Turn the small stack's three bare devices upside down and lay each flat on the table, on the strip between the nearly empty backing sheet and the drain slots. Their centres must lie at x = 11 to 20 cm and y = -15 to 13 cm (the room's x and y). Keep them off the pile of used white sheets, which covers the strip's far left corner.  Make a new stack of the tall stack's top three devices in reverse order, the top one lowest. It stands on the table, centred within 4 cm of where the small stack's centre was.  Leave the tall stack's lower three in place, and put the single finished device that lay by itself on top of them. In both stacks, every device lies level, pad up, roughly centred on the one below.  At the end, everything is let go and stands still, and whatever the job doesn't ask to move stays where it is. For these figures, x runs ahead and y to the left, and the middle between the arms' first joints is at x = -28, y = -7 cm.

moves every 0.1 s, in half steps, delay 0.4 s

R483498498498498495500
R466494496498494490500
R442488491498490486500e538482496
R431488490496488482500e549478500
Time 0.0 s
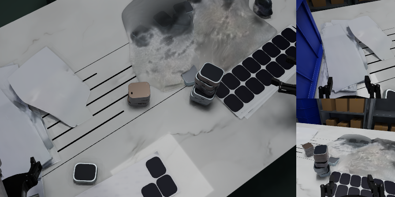C564 R583679358424524560562503578071e611671243 L428688301473561575594500534070e462676181

R426492483495484479500
R427488490496484480500
R425486494498486481500
R426484496498486481500e531484545
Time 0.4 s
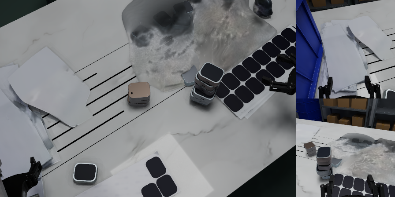C564 R575678358424531557560500580071e614670243 L428688301473561575594500534070e462676181

R448486496499488488500e530484535
R448490496500486487500
R436496499497486483500
R424490500498484481500
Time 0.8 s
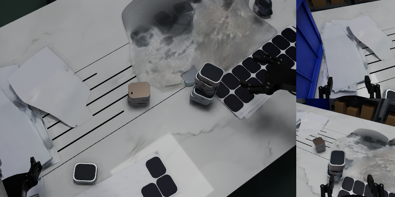C564 R560676356424544548552496585071e619668248 L428688301473561575594500534070e462676181

R448490501500488487500
R447492503500488487500
R436502502497486483500
R427500504497482483500
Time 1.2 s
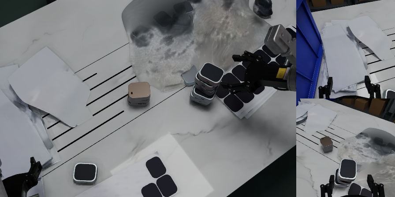C564 R549676355425553540543493590071e623665258 L428688301473561575594500534070e462676181

R450498506499488488500
R452502507499488488500
R439514505495486484500
R429514507494484481500
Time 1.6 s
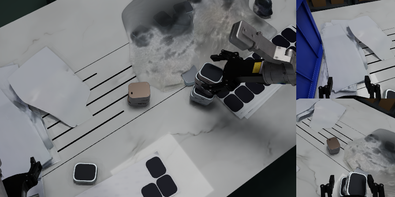C564 R535676354429563530532491594071e622662272 L428688301473561575594500534070e462676181

R451504509497490487500
R453508508497490487500
R444522505495488484500e462468568
R430526505494486481500e449464575
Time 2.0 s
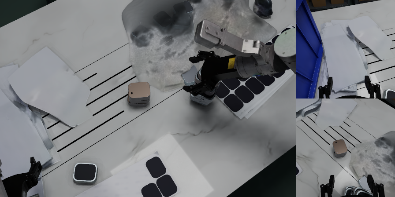C564 R525679355433570522524492597071e619660284 L428688301473561575594500534070e462676181

R455512509497492487500
R458510508496492489500
R458520504494492486500
R454520502495492488500
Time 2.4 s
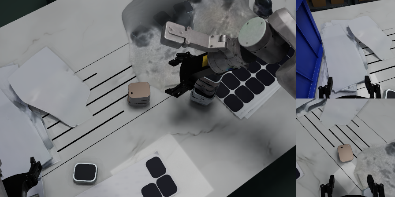C564 R514684355439578514515494599071e611655296 L428688301473561575594500534070e462676181

R462512504497494492500
R470512501497496492500e474474530
R478508500496496494500e483474525
R487506504499496493500
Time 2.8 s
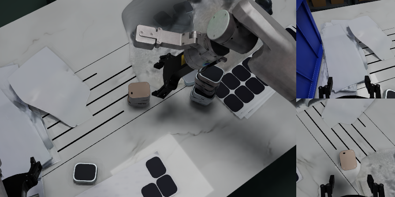C564 R506688356447584508509497600071e603651305 L428688301473561575594500534070e462676181

R487506504
R485508499499498497500
R487508498497498496500
R487506498e488482514
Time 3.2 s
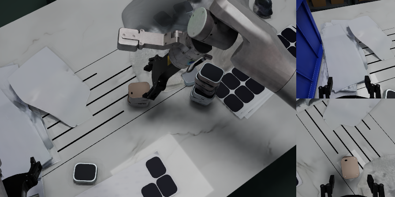C564 R501691356451587504506499600071e597647310 L428688301473561575594500534070e462676181

R487506500499498497500e490480515
R496504504
R498500504
hold
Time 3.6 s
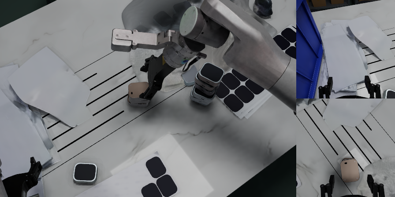C564 R498692356453588502505500600071e594646311 L428688301473561575594500534070e462676181

R496502498
R496502498
hold
hold
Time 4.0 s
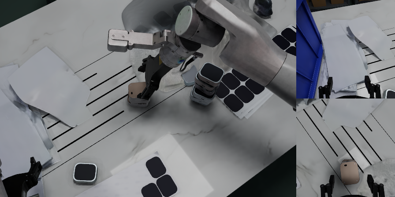C564 R498693357454589502504500600071e593643313 L428688301473561575594500534070e462676181

hold
R497516501499492493492
R494532499500486487492
R492540503501486485494
R492544503501488489500
R496538503501494494500 L505496503502500496500e482492491
R500530500e496494503 L512494504504502493500e482490491
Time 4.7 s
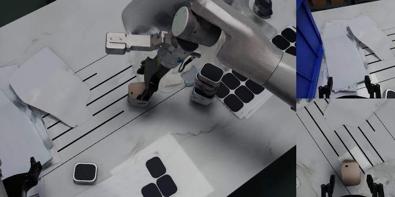C564 R497695356457590500500500600066e592643314 L428688301473561575594500534070e461676180

R503516499500500500460e502490505 L521486506509504487500
R507506504501500498460 L535478511516504477500
R504490504501500498460 L538474510519504471500
R501480503500500500460 L539474511517504470500e507500490
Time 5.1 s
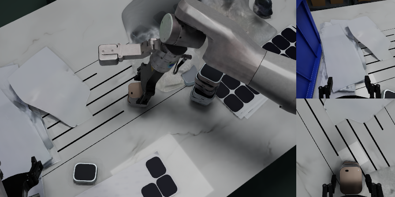C564 R496703356463593497493500600063e586641315 L429688301474561575594498534070e461675180

R501460498499498506460 L537474512517504470500e501498489
R503448495499496511460 L534476508516504472500
R504442487500494522490 L532478507517504470500
R504446478500492531490 L536478509518504469500
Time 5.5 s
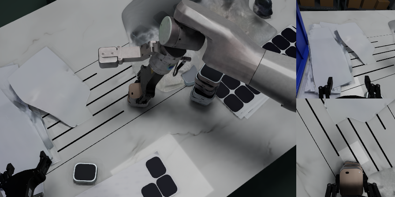C564 R496704356463593497493500600047e587640316 L436683304487555582593478529070e463676179

R512456472498490535490 L531478509516504468500e509500491
R513458469498490535490e573512474 L533478510516504468500e503498490
R515458470498490535490e571510471 L529482505514504471500
R519458471498490535490 L533482505515504470500
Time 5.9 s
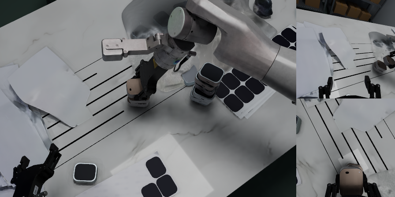C564 R495692352449586494488500599047e595640315 L445677306503544590586453520070e466676178

R517460470497490537490 L534478508516504468500
R515462470498490535490 L533478510514504467500
R513460469498490535490 L533476510515504470500e520504501
R513458469497490537490 L536474509516504468500e520504501
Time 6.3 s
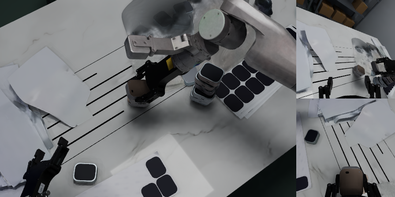C564 R496681345429569487479496598047e607643309 L453672308515530594573432510070e469677177

R513460469498490535490 L543478508514506467500
R512462468496490534490 L542478510516506468500
R510458467496490536490 L544474511516506468500
R509460469497490537490 L546474512513506469500
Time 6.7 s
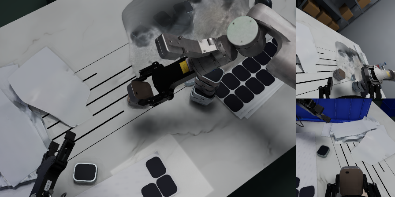C564 R497671339414546480473491596047e615646303 L460666310524514596556417499070e474678178

R505460467498488535490 L549470513516508468500
R502460465496488534490 L551470514516508468500
R499456466497490537490 L555470514516506468500e517500502
R499456466497490537490 L560466514516506468500e509500500
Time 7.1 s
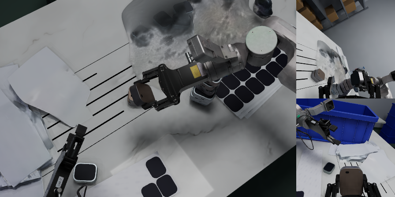C564 R498663333407525473469485594047e619649298 L467660312529499596538408488070e480679179

R497458465496490536490 L563474513513508470500
R495460466496490534490 L558472513513508470500
R496476478498492521490 L538480510510504480500e495500502
R497488492499496511490e498494508 L520492505504502491500e472500493
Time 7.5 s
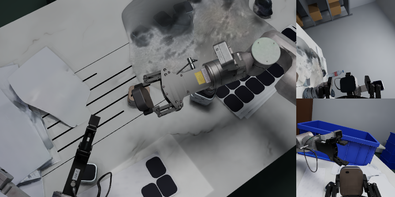C564 R499653325407500464465477591047e617654294 L477653315531480593516405475070e485680181

R499490497500498509490e505488512 L514498503501502498500
R500494496 L513494502502502496500
L508496502e485500499
L504498502e483500498
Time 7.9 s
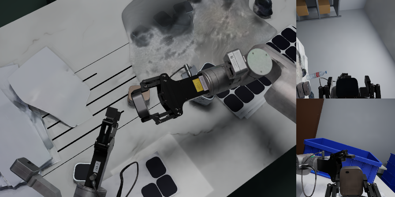C564 R498647320411481459465472589047e613658292 L486648317529468590499406467070e487680182

hold
hold
hold
L511498501
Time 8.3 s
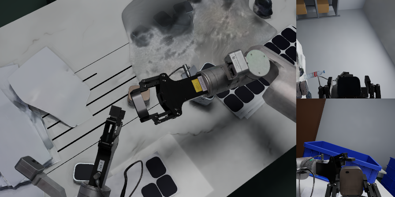C564 R498645319412478458465471589047e614657293 L488647318530467590497406466070e484680182

L521496504
L535494506
L542492510e492500503
Re510486512 L536492509e481500502
Re511482514 L527494504
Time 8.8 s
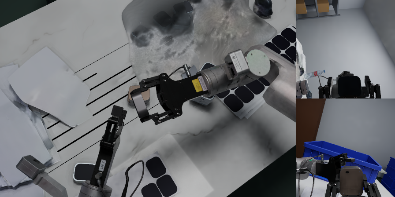C564 R498645319412479458465471589047e614656293 L489647318530467589497406466070e484680182

L513496502500500500460
L504498500500500500460
L502498501500500500460
L502500501500500500460
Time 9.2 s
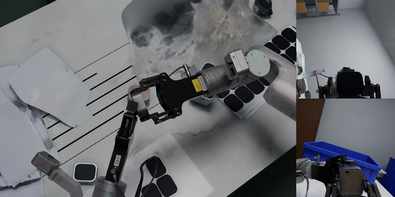C564 R498645319412478458465471589047e615655294 L496646320530467590497406466070e483680182

L500500500500500500460
L501500498500500500460
R500500500499500502516
R500500500499500502516
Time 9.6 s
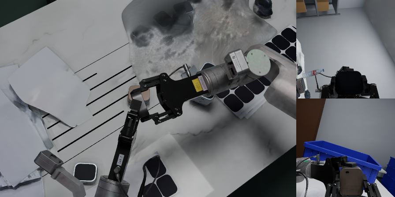C564 R498645319412479458465471589047e615655295 L497646320530467590497406466057e483680183

R500502500500500500514
hold
hold
hold
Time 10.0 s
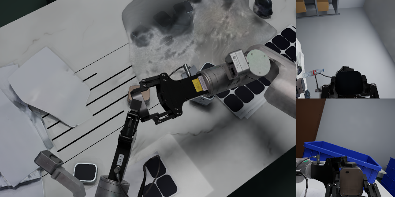C564 R498645319412478458465470589052e615654295 L497646320530467590497406466057e483680183

hold
R512500504500500500509 L492500498
R522500509501500498509 L482504496
R529510523501504489506 L468516493497500510490e459496488
R530522533500508482500 L457528492494500517490e449492486
R521536539501512471500 L457540496490498529490
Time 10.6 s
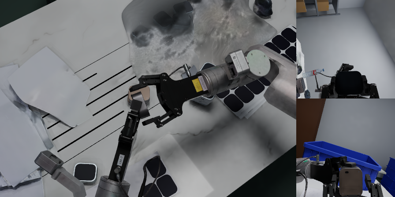C564 R498645319412478458465470589063e616654295 L497646320530467590497406466057e483680182

R510548543500514464500e530458515 L462546499487498536490
R504550542501514462500e524460519 L469546500486498538490
R502552541502512461500 L470542503487498538490
R498546539503512463500 L474542503488500537490
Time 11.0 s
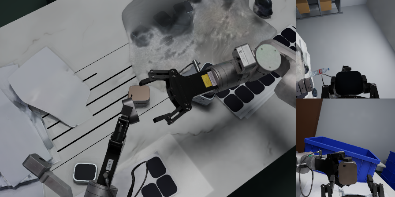C564 R503650325408490462466475591069e620650296 L490652318533474591508405470058e475679180

R494546539503514463500 L474542503488500537490
R492546538503514463500 L476542504487498538490
R490546538503512463500 L479540505486498538490
R490546538503512463500 L487538504487500536490
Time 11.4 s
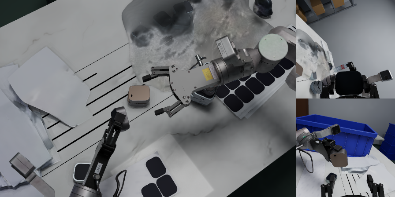C564 R503660332405513470468484593069e623644299 L485661318536491593530407479058e467677179

R486546538502514465500 L488538505488500537490
R484548537500514464500 L490542506487500538490
R485550535500512464500 L492542507486500538490
R484550537502512465500 L494540508487500536490
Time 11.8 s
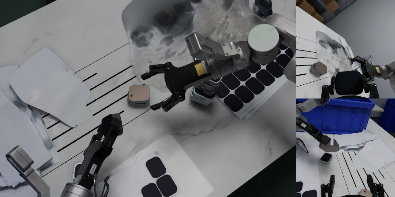C564 R502673341412543481475492597069e621641303 L481672319534513593557419490058e460675180

R483552538502512465500e440506526 L493540510488500537490
R482554536502512465500e434506525 L495542511487500536490
R481554533501512467500 L496546509487500536490
R487530518501506480500 L499526506494502521490
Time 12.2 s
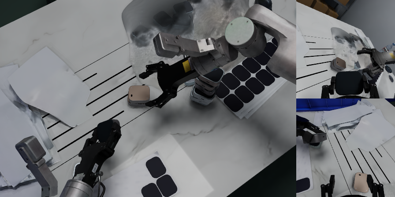C564 R500684347423563488483497598069e614640308 L478680320529530591575434498058e455674182

R487516512501504489500 L499530506492500521490
R495522515500504487500 L491546509488498532490e504506527
R496516509500502491500 L498552513487500534490
R496500504 L501548512487500530490
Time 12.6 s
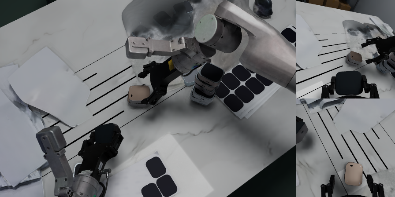C564 R498696354440580495491500600069e603641312 L477689321519543588589455503058e453674187

L500534509492500521490
L501526507495500515490
L496526507495500515490
L499524506493500514490
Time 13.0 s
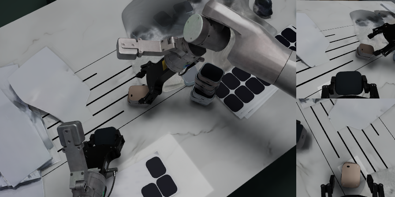C564 R497699356446584496493500600069e598640314 L476700323506555583597479507058e453674191

L499518506495500511490
L502512505498500508490
L498512504498500508490
L498512504496500507490
